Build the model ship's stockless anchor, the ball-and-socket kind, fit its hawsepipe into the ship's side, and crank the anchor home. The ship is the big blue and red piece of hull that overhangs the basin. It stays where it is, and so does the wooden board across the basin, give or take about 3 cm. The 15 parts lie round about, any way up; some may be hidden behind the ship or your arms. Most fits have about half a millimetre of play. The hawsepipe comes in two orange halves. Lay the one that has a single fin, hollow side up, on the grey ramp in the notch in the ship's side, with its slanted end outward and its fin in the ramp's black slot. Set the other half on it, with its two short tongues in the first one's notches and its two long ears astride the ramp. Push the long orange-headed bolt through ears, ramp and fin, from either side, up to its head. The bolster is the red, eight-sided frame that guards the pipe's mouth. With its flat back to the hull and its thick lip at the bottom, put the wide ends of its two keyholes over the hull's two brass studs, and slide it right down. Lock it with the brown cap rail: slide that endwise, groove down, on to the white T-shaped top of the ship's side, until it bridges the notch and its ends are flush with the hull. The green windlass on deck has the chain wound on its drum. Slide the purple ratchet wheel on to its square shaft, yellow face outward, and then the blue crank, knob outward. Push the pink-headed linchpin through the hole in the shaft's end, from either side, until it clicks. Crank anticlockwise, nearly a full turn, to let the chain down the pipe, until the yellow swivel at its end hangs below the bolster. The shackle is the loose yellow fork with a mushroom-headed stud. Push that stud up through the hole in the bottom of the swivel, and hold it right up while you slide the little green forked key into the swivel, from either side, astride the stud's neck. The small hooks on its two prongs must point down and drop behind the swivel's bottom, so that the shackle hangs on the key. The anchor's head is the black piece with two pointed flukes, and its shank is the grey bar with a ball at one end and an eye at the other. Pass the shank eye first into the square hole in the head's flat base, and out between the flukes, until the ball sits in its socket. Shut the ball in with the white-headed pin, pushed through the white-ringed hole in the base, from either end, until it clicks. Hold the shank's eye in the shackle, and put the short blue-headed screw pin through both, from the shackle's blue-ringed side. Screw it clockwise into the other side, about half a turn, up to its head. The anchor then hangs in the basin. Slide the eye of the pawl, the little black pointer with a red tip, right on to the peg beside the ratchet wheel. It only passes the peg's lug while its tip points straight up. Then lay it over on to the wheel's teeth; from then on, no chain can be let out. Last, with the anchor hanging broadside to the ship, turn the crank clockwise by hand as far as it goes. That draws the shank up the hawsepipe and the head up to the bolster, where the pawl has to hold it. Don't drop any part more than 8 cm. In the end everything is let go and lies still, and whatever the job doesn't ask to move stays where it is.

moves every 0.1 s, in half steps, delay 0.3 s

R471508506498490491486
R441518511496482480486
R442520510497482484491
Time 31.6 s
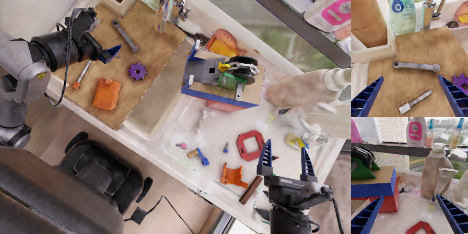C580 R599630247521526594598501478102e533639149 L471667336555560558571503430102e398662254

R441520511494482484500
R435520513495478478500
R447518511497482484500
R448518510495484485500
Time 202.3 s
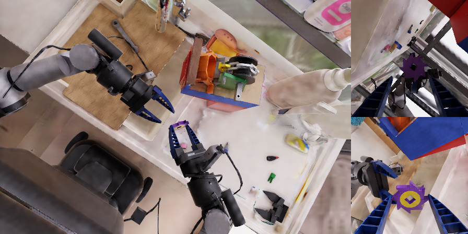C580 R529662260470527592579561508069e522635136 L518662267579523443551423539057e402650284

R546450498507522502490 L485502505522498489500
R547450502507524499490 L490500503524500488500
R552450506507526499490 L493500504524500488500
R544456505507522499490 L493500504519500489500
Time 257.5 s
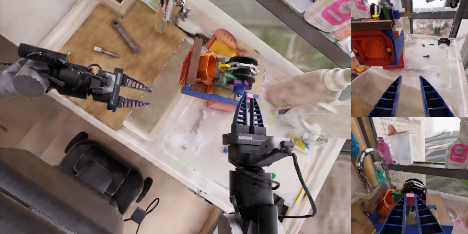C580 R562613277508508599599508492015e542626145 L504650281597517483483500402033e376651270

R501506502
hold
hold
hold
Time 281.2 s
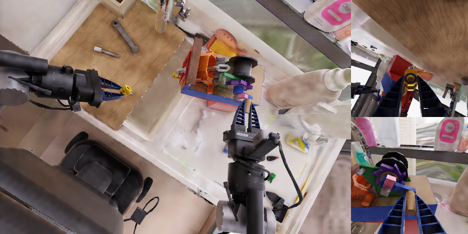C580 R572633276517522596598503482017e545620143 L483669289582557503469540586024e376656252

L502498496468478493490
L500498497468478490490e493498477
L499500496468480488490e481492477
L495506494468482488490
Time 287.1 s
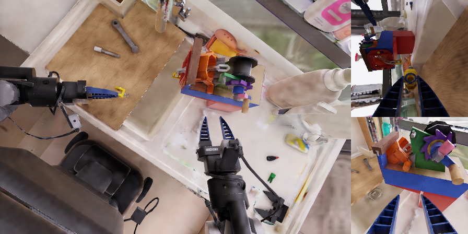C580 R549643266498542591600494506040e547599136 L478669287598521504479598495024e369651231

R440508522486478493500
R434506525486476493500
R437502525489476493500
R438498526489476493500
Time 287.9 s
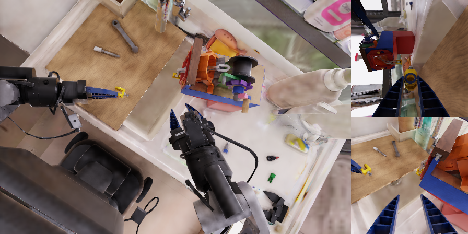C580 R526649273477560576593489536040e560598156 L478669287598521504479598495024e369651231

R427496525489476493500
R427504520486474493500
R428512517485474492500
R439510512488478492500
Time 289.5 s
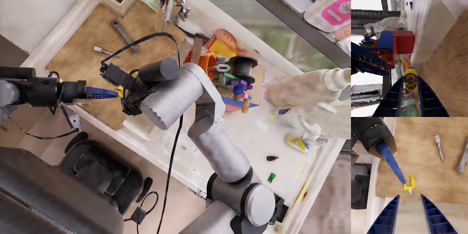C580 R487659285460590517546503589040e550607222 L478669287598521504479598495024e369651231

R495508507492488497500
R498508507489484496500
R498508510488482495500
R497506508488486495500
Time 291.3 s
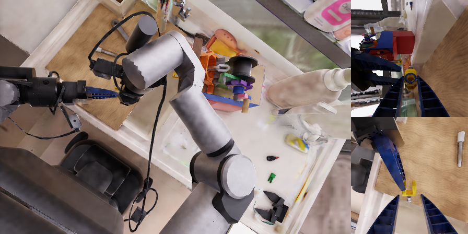C580 R483666288466594498527512596040e540603235 L478669287598521504479598495024e369651231

R493514498
R495516497
R495514497
R496510498500500500460
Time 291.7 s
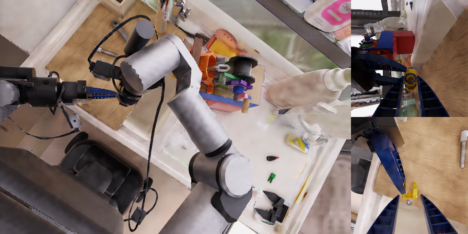C580 R483668287466594498527511596040e539604235 L478669287598521504479598495024e369651231

R496504498500500500460
R499502498500500500473
R499502498498500501473
R499502498498500501473
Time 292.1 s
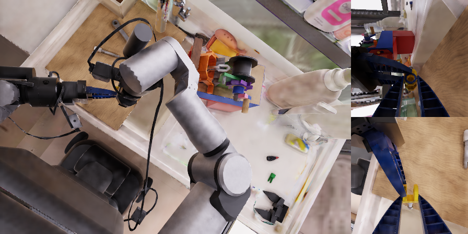C580 R482670287466594498527511596028e539606235 L478669287598521505479598495024e369651231

hold
hold
hold
hold
L500498500500500500514
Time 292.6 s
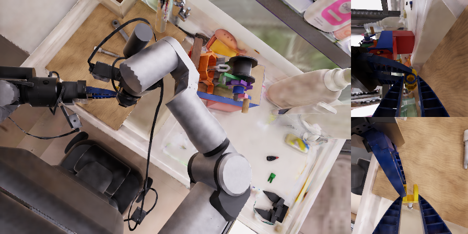C580 R482671287466594498527512596028e539606235 L478669287598521505479598495024e369651231

L500498500500500500510
L500498500500500500507
hold
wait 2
L482496500
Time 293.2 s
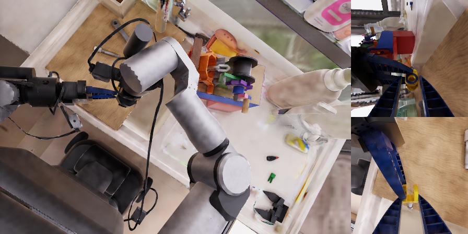C580 R482671287466594498527512596028e539606235 L478668287598521504479598494033e369651231

L465494499
L462496501
L477498501
L483496501
L482496500
L480498501
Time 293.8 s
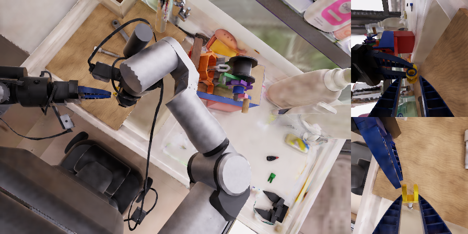C580 R482671287466594498527512596028e539606235 L473667286598521504479598494033e366648229

L483498501e486488499
L484498500e486488499
L486498502
L487498500
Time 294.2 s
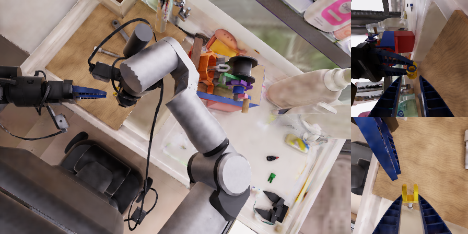C580 R482671287466594498527512596028e539606235 L469666286598521504479598494033e365647228

L487498500
L491500502
L496502501
hold
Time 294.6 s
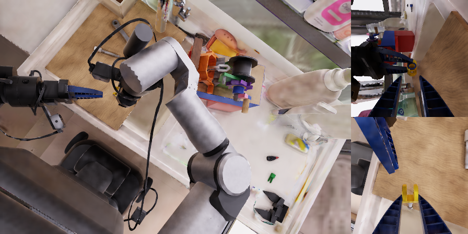C580 R482671287466594498527512596028e539606235 L467666286598521504479598494033e363645228

hold
hold
hold
R500496503500516500490
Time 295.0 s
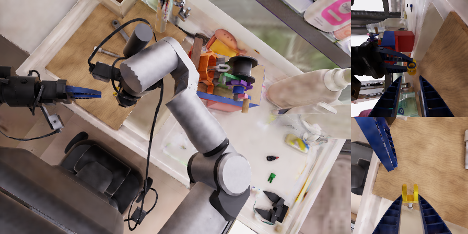C580 R482671287466594498527512596028e539606235 L466666286598521504479598495033e362645228

R502492506499534498490
R504492507497538497490
R502492506497536497490
R501490507497538497490
R502490509496538498490
R502490509499536498490
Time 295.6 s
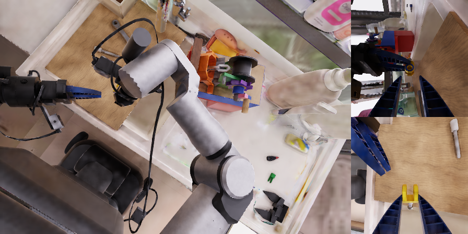C580 R482670288467594503548514586028e540605233 L466666286598521504479598494033e362645228

R502492509499538498490
R501492507497538497490
R502494509497536497490
R502494506497536497490
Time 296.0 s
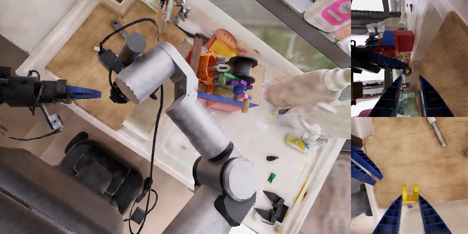C580 R483668289470595509569515571028e541605233 L466666286598521504479598494033e362645228

R501496504496538498490
R502498506497536497490
R502500506497536497490
R501500504496536498490
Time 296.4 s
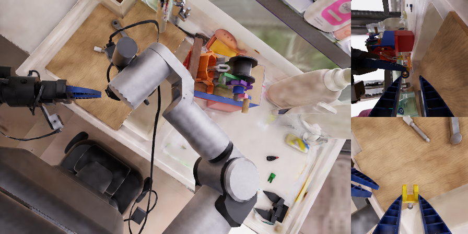C580 R483667291476596515588515545028e542604233 L466666286598521504479598494033e362645228

R500502506496536498490
R501504507496538495490e487508509
R501504504496538495490
R498504504496536498490
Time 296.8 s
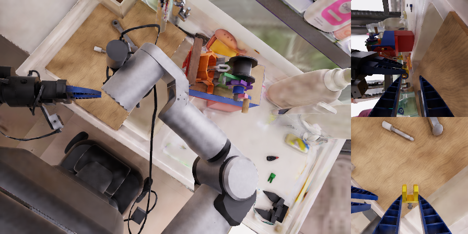C580 R484667292481596518597515521028e541603234 L466666286598521504479598494033e362645228

R502506506496536498490
R501508507497538497490
R501510507497538497490
R502512506496536498490
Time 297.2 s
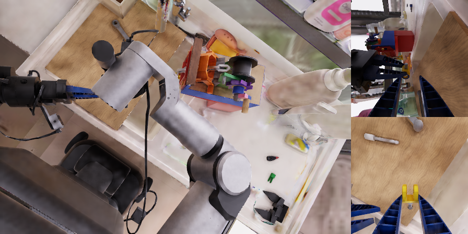C580 R484667293489598519599513489028e538604236 L466666286598521504479598494033e362645228

R504512507496538498490
R502512506496538495490e483486514
R501514504496538495490e483484514
R504514507497538497490
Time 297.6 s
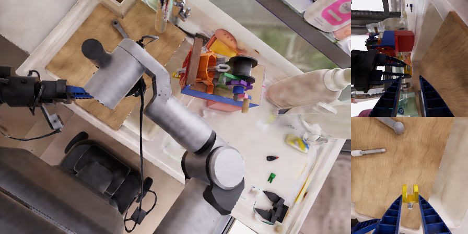C580 R485669295496598519592511461028e535605238 L466666286598521504479598494033e362645228

R504516507496538498490
R502518506495538497490
R502518506496538495490
R502518506497538497490e479486513
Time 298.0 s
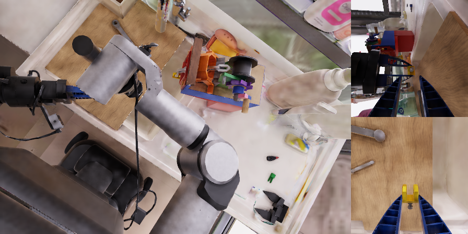C580 R485672296503599516577508436028e531603241 L466666286598521504479598494033e362645228

R502520506496538498490e480484514
R506518508496534495490
R502516506497528497490
R501512504497524497490
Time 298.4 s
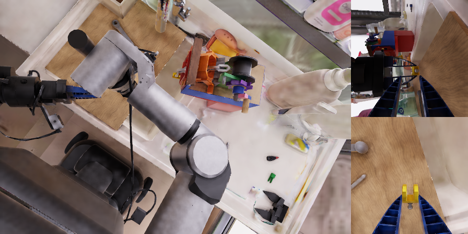C580 R486676296508599511556505417028e526603243 L466666286598521504479598494033e362645228

R503512503497524497490
R501514504499524498490e484488509
R504514505499526498490e484484509
R507506505499514498490
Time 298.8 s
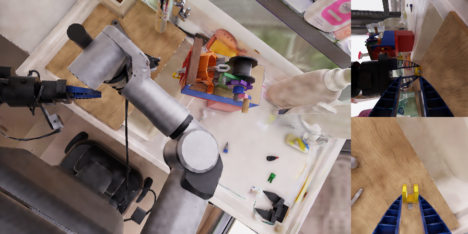C580 R486679297512599507537502407028e522603245 L466666286598521504479598494033e362645228

R503502503
hold
hold
hold
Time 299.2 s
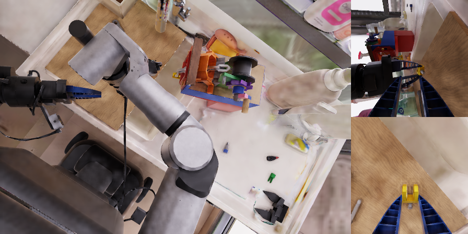C580 R487681298513599504525500403028e520601246 L466666286598521504479598494033e362645228

R498506501499500498490
R498512501496500498490
R500514500495500497490
R502508499
R502508499
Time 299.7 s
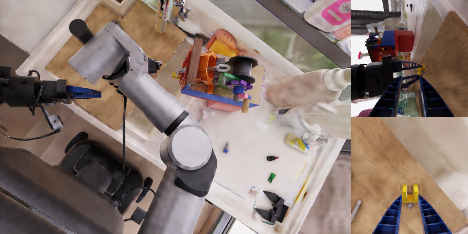C580 R486682298514599503525499403028e519602247 L466666286598521504479598494033e362645228

R502508499e500490503
R500508500e500490503
R503504500
hold
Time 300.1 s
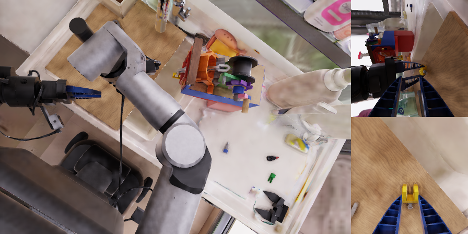C580 R486683298515599501525497403028e517602247 L466666286598521504479598494033e362645228

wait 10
R503504500500500500514
R503504500500500500511
R503502500500500500509
R502502499
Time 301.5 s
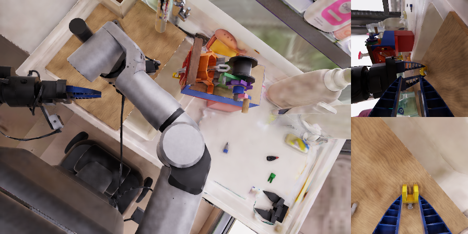C580 R486684298515599501525497403029e517601248 L466666286598521504479598494033e362645228

hold
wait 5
R497458490501502502492
R496418480503502500492
R507432462507500499495
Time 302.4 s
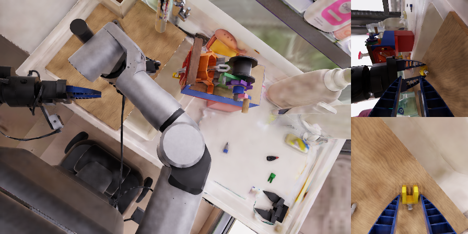C580 R486684298515599501525497403038e517601248 L466666286598521504479598494033e362645228

R519470445510500499500
R528492431508500501500
R519496455e546482477
R523496459504498499500e542480475
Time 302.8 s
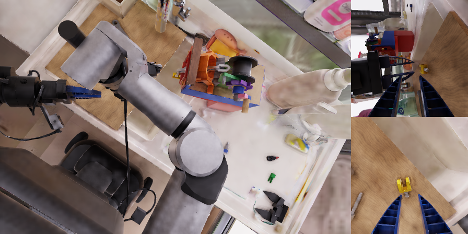C580 R487673292515599504523501403031e524595245 L466666286598521504479598494033e362645228

R536492453509496498500
R543492440507496499500
R527496458
R531496466501496502500
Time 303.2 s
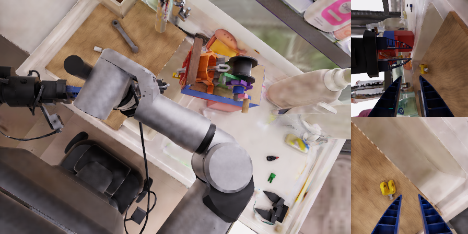C580 R491672283515599508522505403031e534593240 L466666286598521504479598494033e362645228

R544496460503494503500
R556494452503494503500
R534496469
R538496473501494502500
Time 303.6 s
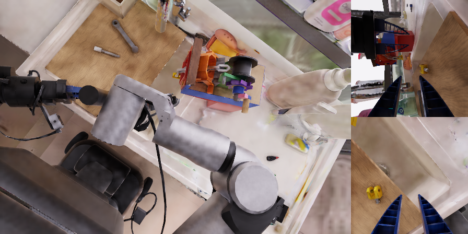C580 R500671273514598512525508404031e545591231 L466666286598521504479598494033e362645228

R549496468501490504500
R564496461501494504500
R539498475
R539498475498496504500
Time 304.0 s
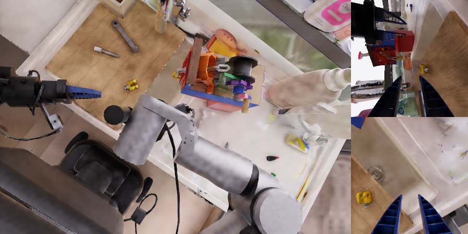C580 R509671266511598514530510405031e554590220 L466666286598521504479598494033e362645228

R552498472498490507500
R569498467498494507500
R541500478
R544500481498498504500
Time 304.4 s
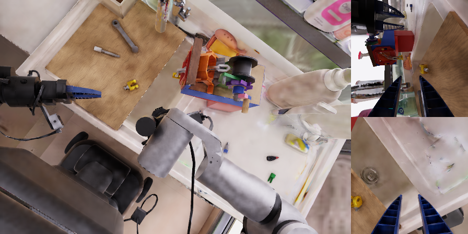C580 R518670260507599514535510407031e561588207 L466666286598521504479598494033e362645228

R556502476497492505500
R573502472497496505500
R545500482
R547502484498500504500
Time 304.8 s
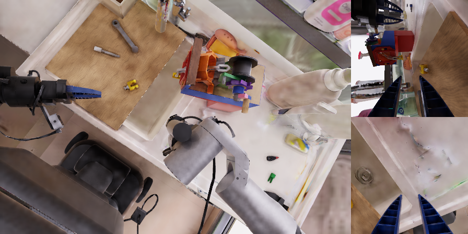C580 R528670255503599512540510409031e564585195 L466666286598521504479598494033e362645228

R556504479497494505500e502502459
R574506473497496505500e501502455
R545504482
R548506485497500503500
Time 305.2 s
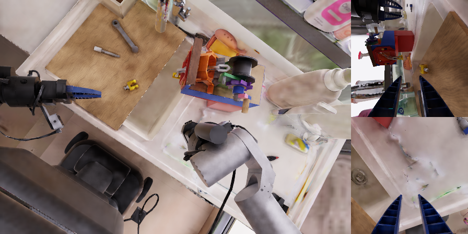C580 R539671250499599511543510410031e565583185 L466666286598521504479598494033e362645228

R555508482498496504500
R573510475498498504500
R547506484
R547508484497500503500
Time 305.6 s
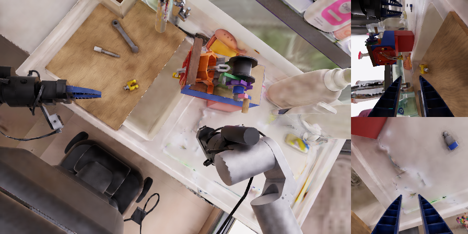C580 R549672246495600508547510412031e565584179 L466666286598521504479598494033e362645228

R556512479
R572516473497500500500
R545510482
R544512484499498498500
